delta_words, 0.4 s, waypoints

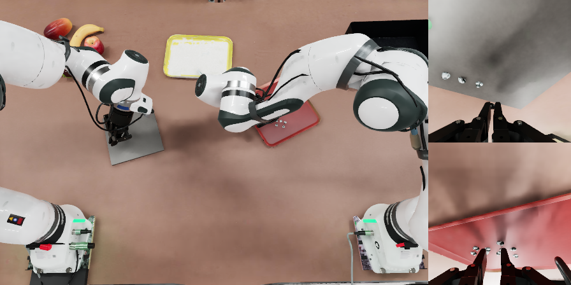R 198 1017 485, 70 71 5, -11 3 99, 22. L -374 998 379, -41 82 -41, 71 0 -71, 8. Camera 1045, -1 94 35, 100 1 0

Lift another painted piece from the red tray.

R left 5 down 12 away 8 tipaway 1 close 1 L right 1 down 18 away 3 ccw 1 close 8
